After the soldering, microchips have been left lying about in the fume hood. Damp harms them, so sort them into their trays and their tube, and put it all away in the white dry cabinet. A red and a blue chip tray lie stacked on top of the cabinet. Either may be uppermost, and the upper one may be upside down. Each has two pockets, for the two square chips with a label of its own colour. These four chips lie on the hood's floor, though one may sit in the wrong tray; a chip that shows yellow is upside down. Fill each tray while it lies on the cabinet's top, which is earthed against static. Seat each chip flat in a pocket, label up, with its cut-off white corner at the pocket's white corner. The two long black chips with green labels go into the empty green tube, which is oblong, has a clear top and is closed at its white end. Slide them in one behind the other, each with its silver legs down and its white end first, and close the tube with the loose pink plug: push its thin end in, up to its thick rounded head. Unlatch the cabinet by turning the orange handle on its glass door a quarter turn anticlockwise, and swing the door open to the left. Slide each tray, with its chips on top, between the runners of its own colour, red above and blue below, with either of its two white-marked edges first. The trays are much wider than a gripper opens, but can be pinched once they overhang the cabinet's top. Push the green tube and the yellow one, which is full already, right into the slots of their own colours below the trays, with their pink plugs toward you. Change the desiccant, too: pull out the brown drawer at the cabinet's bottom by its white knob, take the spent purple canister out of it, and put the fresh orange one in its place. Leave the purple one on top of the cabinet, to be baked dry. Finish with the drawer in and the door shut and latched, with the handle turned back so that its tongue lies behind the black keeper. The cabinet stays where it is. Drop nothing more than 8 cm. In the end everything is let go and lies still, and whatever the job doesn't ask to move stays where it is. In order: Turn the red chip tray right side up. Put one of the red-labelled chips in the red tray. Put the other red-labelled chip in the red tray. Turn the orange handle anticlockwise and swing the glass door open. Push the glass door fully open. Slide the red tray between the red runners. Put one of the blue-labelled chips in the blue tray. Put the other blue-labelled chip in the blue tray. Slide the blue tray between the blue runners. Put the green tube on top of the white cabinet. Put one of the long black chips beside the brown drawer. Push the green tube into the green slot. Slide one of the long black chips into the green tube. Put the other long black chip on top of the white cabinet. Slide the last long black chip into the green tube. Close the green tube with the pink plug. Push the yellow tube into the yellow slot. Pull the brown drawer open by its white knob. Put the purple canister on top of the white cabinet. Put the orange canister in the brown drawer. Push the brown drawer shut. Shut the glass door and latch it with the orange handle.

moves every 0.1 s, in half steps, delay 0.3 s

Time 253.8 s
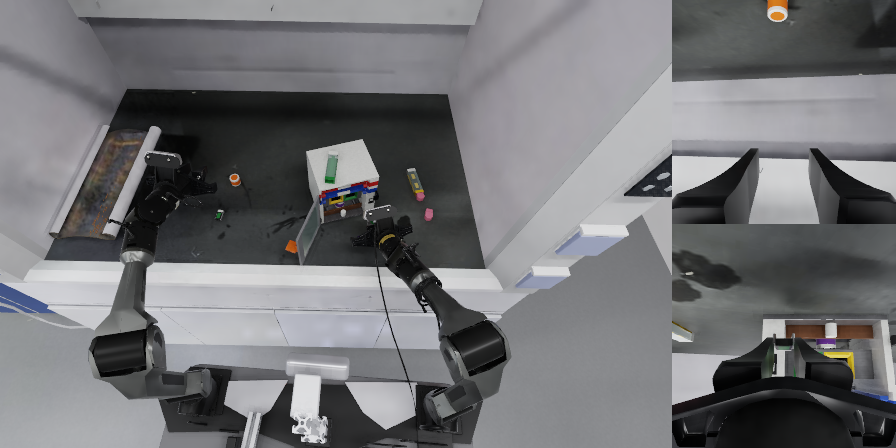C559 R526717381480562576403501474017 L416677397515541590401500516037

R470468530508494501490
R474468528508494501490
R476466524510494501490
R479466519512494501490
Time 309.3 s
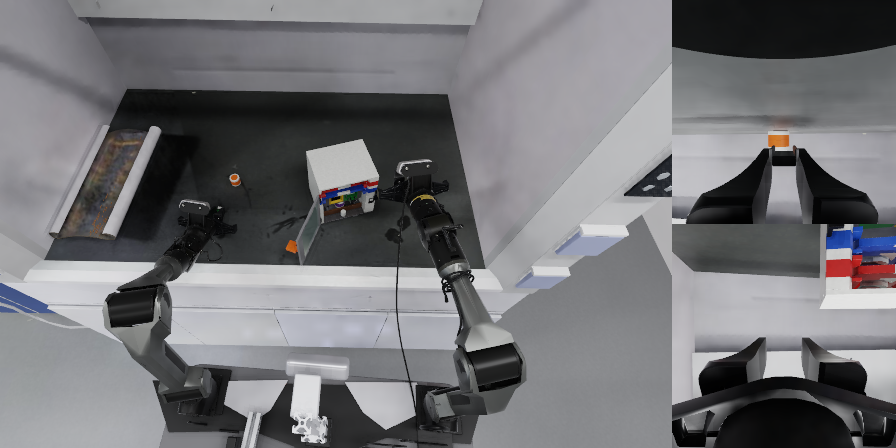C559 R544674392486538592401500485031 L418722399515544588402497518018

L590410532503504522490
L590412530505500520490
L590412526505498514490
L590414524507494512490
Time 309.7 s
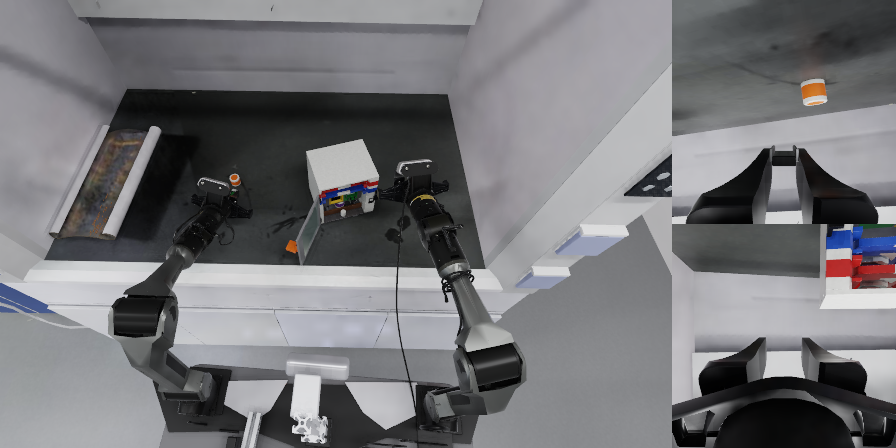C559 R544674392486538592401500485031 L433708405515544588404484524018

L592424520505492508490
L593428516504488504490
L593428508506486500490
L592426502506482494490
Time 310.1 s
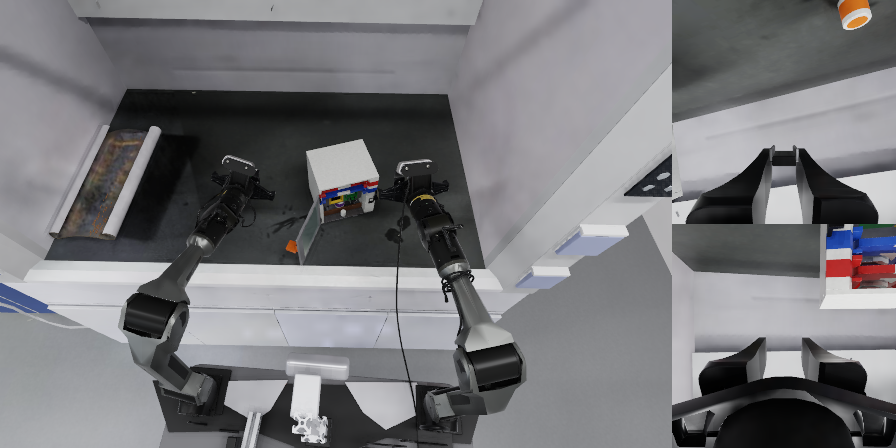C559 R544674392486538592401500485031 L451692410513540591405479523018

L580436495503482492490
L569446489501480492490
L559454488501480492490
L559464484501480490490
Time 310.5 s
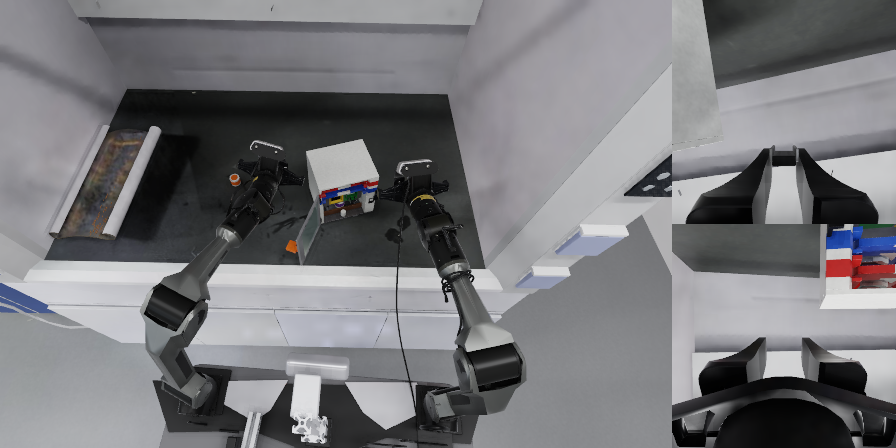C559 R544674392486538592401500485031 L469680412510537592403484517018

L561470482499480488490
L561472480499482488490
L555478480502484494490
L543484483504488498490
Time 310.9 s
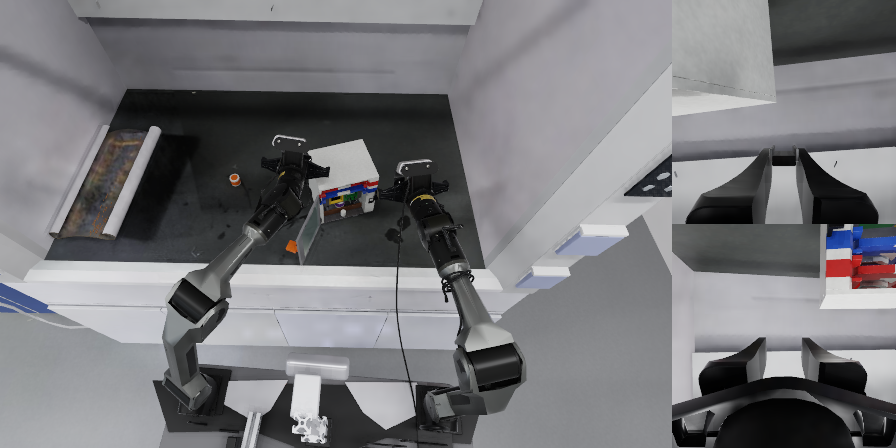C559 R544674392486538592401500485031 L483676410507537593401494510018

L531488486504488502490
L519486491506490504490
L509480491506490506490
L500476494508490505490
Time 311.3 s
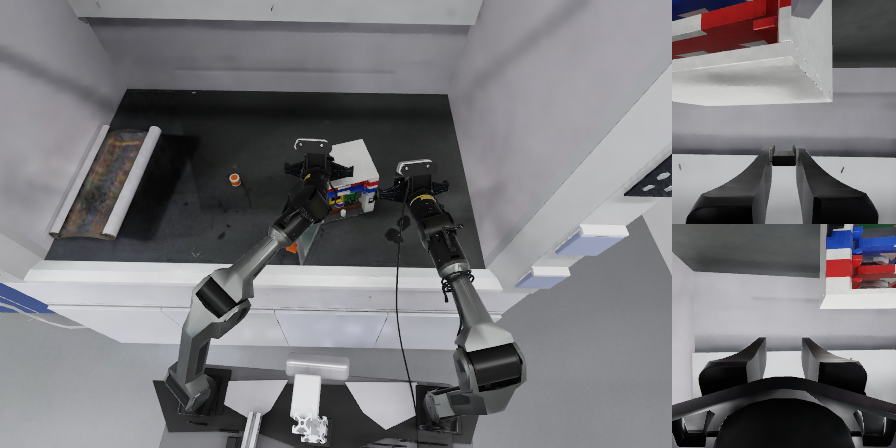C559 R543674392486538592401500485031 L496676407506539592400502506018

L494474494509490507490
L492474495509492507490
L492474495509492507490
L492474495509492507490
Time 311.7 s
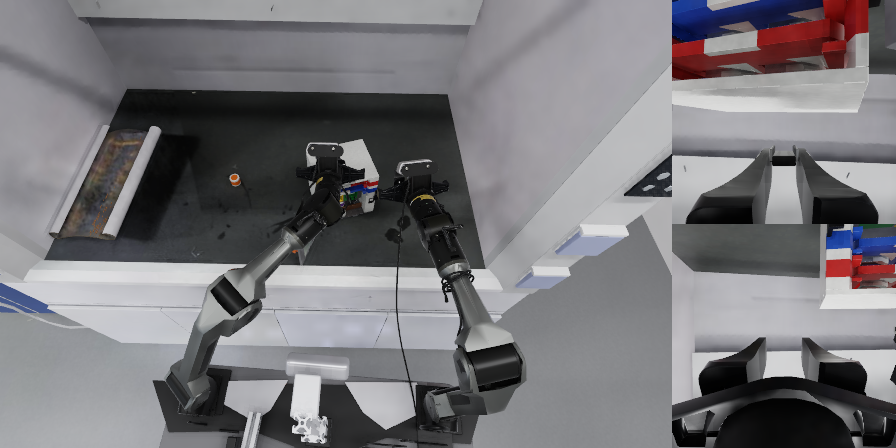C559 R543674392486538592401500485031 L501678407506539592400503505018

L494474494509492507490
L490472495509492509490
L484470495509492509490
L478468495509492509490
